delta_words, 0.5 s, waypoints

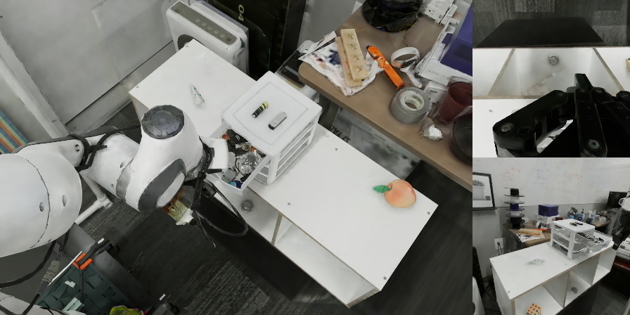R -86 892 388, 9 99 9, -74 0 68, 0. Camera 1333, 0 89 46, 100 0 0

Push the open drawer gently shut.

R left 2 down 4 away 2 tipaway 0 open 1
